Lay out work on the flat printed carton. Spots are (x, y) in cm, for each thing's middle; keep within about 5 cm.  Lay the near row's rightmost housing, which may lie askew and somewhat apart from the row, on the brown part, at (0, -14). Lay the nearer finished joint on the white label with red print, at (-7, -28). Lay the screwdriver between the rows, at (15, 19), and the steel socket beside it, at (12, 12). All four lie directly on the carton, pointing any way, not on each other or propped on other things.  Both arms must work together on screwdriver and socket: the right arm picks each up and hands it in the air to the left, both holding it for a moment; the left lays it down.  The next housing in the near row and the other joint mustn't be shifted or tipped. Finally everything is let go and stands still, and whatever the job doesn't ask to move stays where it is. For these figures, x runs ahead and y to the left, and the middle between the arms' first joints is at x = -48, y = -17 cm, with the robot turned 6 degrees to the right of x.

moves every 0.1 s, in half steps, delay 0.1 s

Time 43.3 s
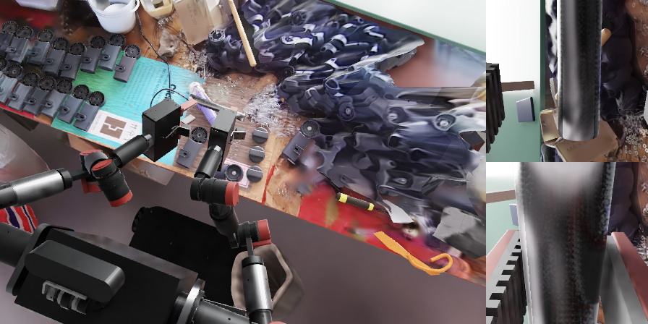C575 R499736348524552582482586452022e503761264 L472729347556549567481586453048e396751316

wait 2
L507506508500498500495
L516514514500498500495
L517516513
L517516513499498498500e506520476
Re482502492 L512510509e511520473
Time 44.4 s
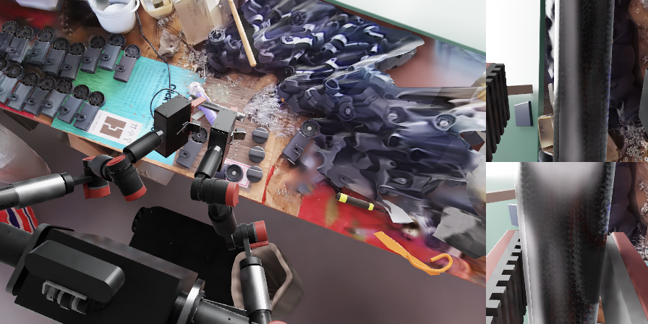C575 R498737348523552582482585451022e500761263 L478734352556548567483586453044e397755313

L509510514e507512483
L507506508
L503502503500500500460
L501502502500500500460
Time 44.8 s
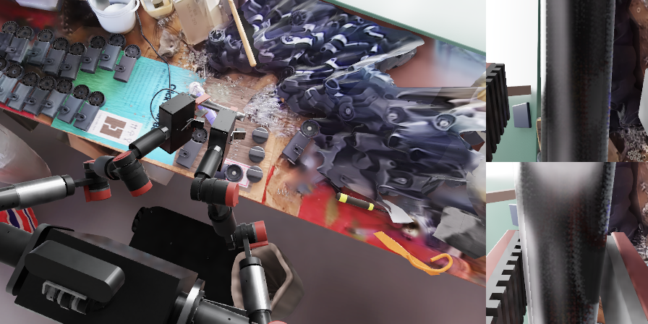C575 R498736348524552582482586452022e500761263 L480736355555549568482586452039e397756311

L501500502500500500467
L500500500500500500479
L500500500500500500480
L500500500500500500480
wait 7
R500500500500500500522
R500500500500500500522
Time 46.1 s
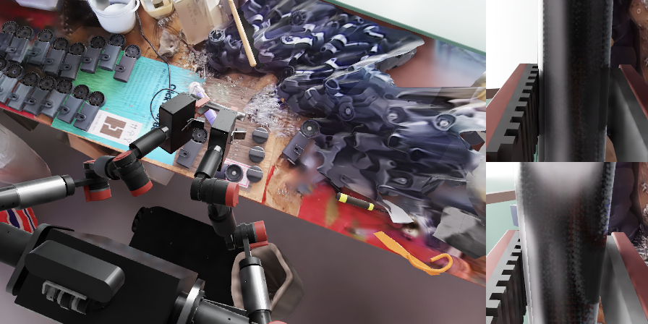C575 R499736348524551582482586452022e500761263 L480736355556549567482586452022e397756311

R500500500500500500517e490500497
Re490500497
hold
hold
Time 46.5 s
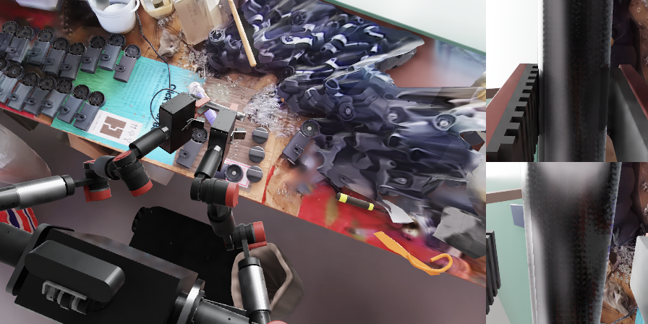C575 R498736348524551583482586452043e499760263 L480736355555549567482586453022e398756311

hold
R503470484 L494480502
R505442466 L487460505
R507434459 L483454506
R507432459 L485454505
R503460478 L492474503
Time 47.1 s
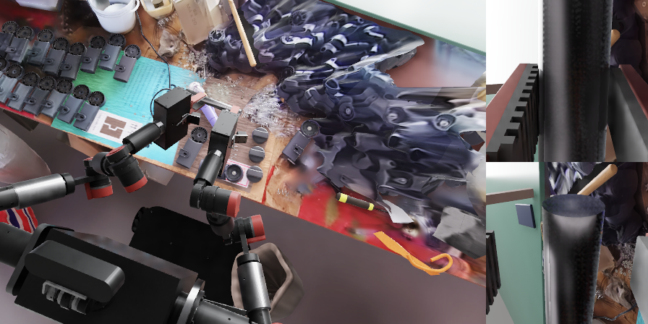C575 R500725341524552582482586452043e498755266 L477729356555550567482586452022e399752312

R499490496 L498492501
hold
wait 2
L495514508498500505490e495502504
L479550535492500513490e481512511
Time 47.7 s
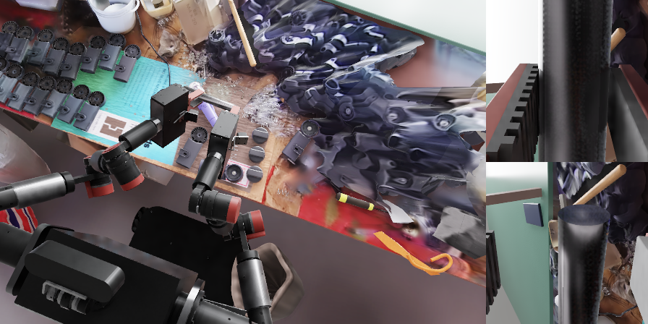C575 R500721339524551583482586453043e497751268 L476727357555550567481586452022e399751314

L455596563485500524490e461524521
L425636587478500533490e443530529
L397666597471502538490e427536533
L367680597464502536490e412538534
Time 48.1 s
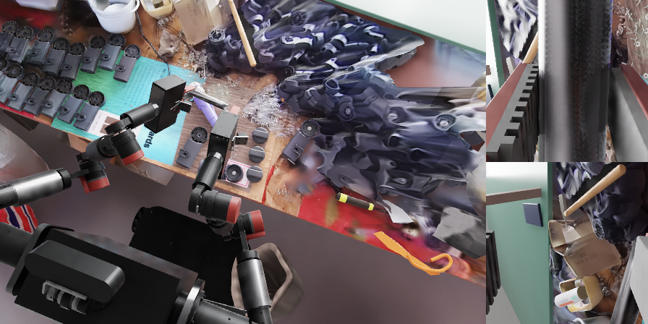C575 R500721339524551583482586453043e497751268 L464750371544568559465573442022e390755318

L338680588458502530490e399536532
L325664570457502522490e393532528
L321642552458502513490e392526520
L323616540463502503490e395520515
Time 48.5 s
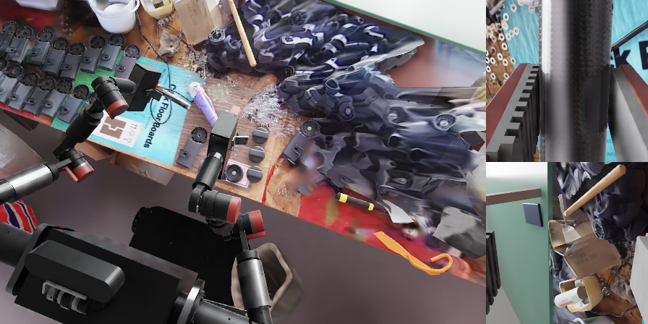C575 R500721339524551583482586453043e497751268 L434783387529588537451547426022e372762324

L334588528469500496490e397514510
L356560520475498490490e410508505
L386536514483498487490e426504501
L414520510490496489490e444502499
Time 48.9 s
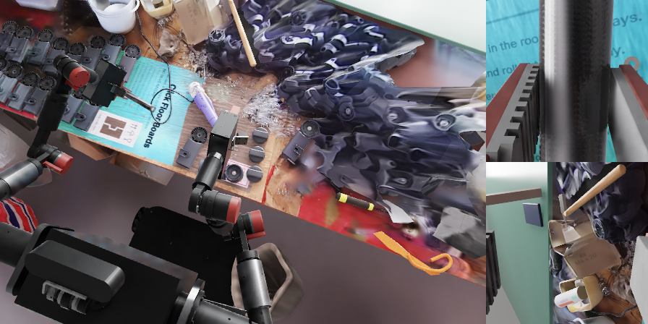C575 R500721339524551583482586453043e497751268 L396805394533594512451527417022e349765326

L453510504495498493490e470502498
L484502502e489500500
hold
hold
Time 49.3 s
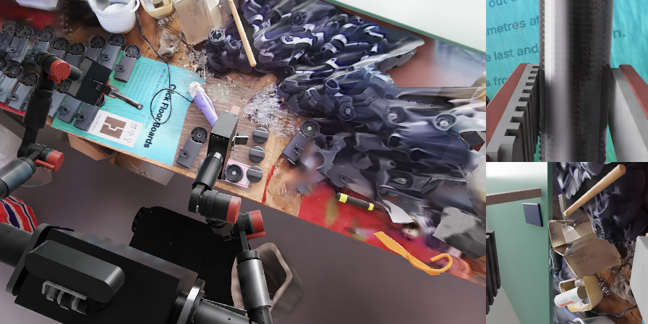C575 R500721339524551583482586453043e498751268 L387806395536593510453527416022e343765326

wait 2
R512506504497502499500e505500502
R541528515488506496500e521502505
R582556528476508492500e542506510
R624582532467510491500e564508511
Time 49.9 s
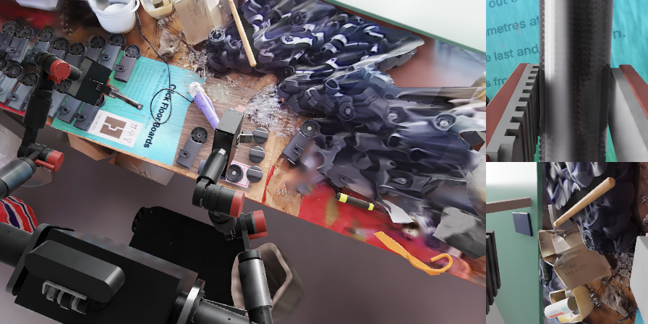C575 R506726341527556578483583447043e501751269 L387806395536593510453527416022e343765326

R660602525459512492500e583510511
R689620512451514494500e598508507
R707630489449512499500e609506501
R716634462447510506500e619504493
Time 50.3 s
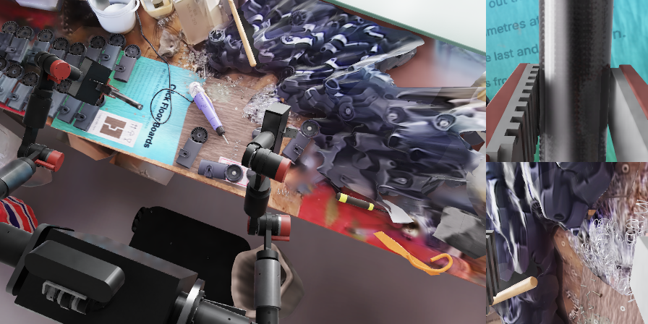C575 R542750345536577553482562423043e519753271 L387806395536593509453527416022e343765326

R717634434447510513500e624500485
R703624410454508521500e625496474
R686616390461506527500e623494464
R655600382469504532500e614490457
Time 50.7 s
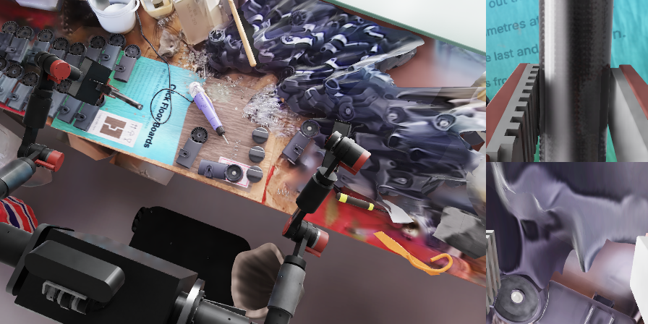C575 R581775333529593522474530408043e542753268 L387806395536593509453527416022e343765326

R630584378476504534500e606486451
R605570385484502531500e592486448
R577552400491502529500e575488449
R556536418498502524500e559488457
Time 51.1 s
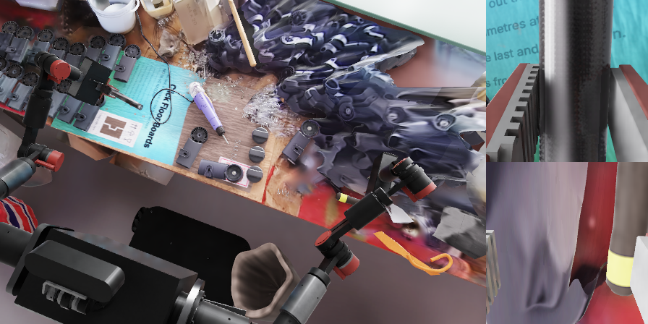C575 R611797305503600502469503405043e565750257 L387806395536593509453527416022e343765326

R538524440500500519500e541490466
R518512468500500511500e525492480
R507504489e510498492
hold
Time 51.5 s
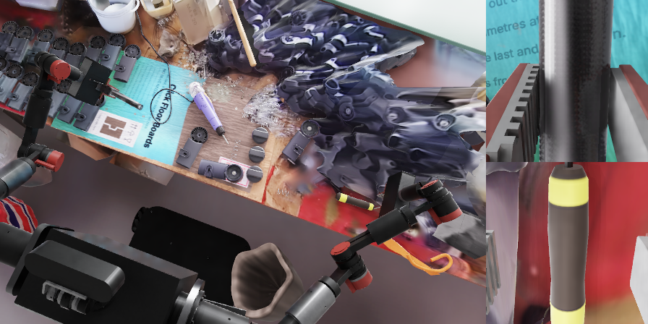C575 R618801294491600502468499405043e574749250 L387806395536593509453527416022e343765326

hold
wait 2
R498512501 L500506500496500501490
R494522502 L500512500493500505490
R492526503 L500512500491500505490
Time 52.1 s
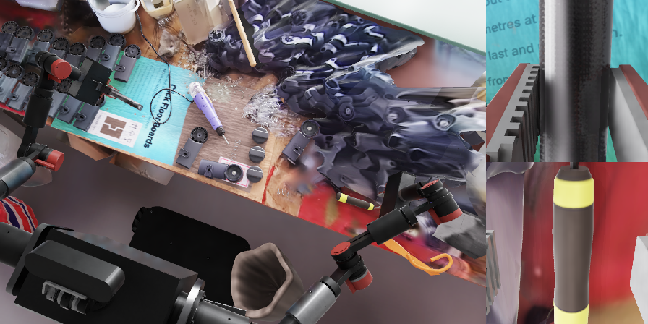C575 R618802294491600502468499405043e574749250 L387807395535593508453525415022e343764327

R492526503 L500510500493500505490
R492526503499498498500 L500512500493500505490
R492528503 L500512500491500503490
R492528503 L500512500491500503490
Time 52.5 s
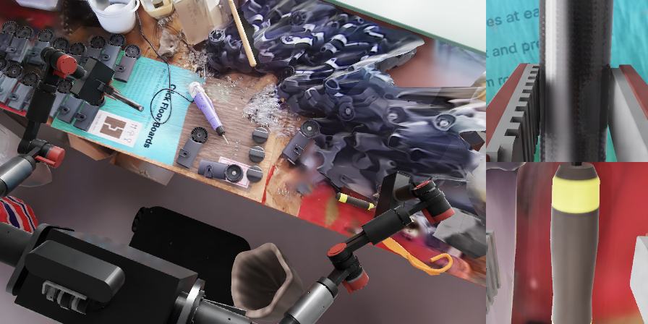C575 R617807295492600502469499405043e572752250 L387810395532595503453519414022e344762329

R494524502 L500510500493500505490
R496524501 L500512500489500506490
R500526500 L500516500486500507490
R500528500 L500518500484500510490
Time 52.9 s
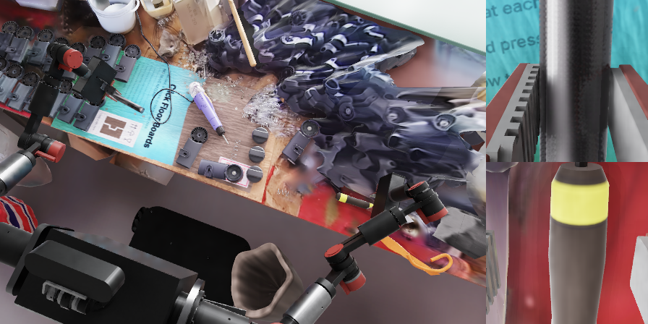C575 R616813296492600502469500405043e571754249 L386813395528596494452509413022e347756333

R500528500 L499518498484500510490
R500528500 L501518502493500505490
R500526500 L501524502
R500520500 L502518499
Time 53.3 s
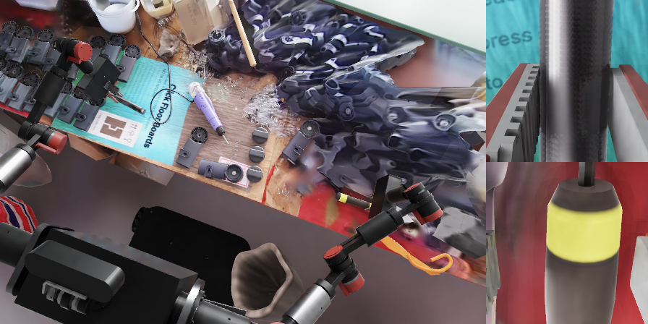C575 R616819296492600502469499405043e571756248 L386817395523596487452500412022e351749337

R498514501 L499512498
R500506500500500500460 L500506500500500500514
R500502500500500500460 L500502500500500500513
R500500500500500500467 L500500500500500500508
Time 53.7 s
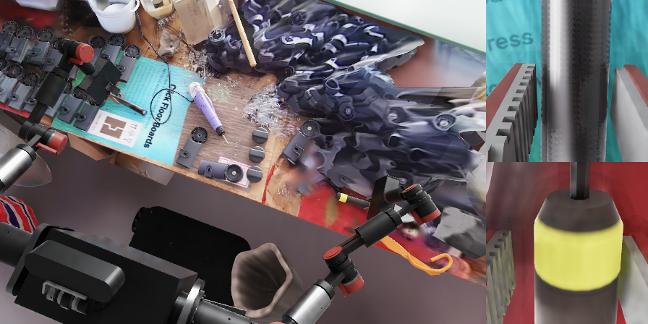C575 R616821296492600502469499405033e570756248 L387819395524596487452500412025e352749337

R500498500500500500476
R500500500500500500476
R500500500500500500476
R500492500513500506490 L500494500
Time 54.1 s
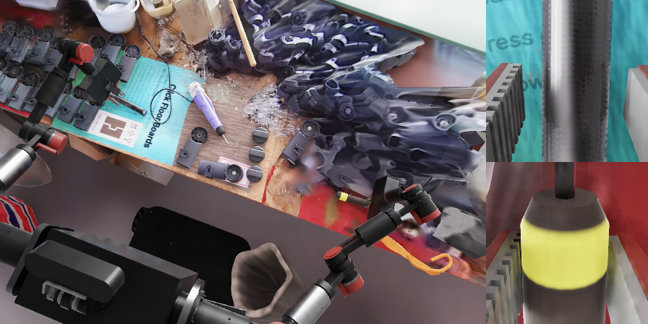C575 R616821296492600502469499405025e570757247 L387819395524596487452500412034e352749337

R500486500526502512490 L500486500
R502484499531504514490 L500482500
R504482499533504516490 L500482500
R504484499531504514490 L500484500
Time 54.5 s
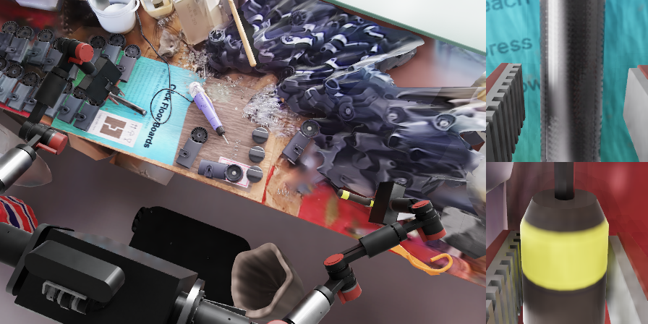C575 R616819297485597518468513406025e571760243 L387818395523596487451500413034e352749337

R502486499526504512490 L500484500
R487492500513502506490 L500482500
R476498498 L500480500
R470502500 L500478500
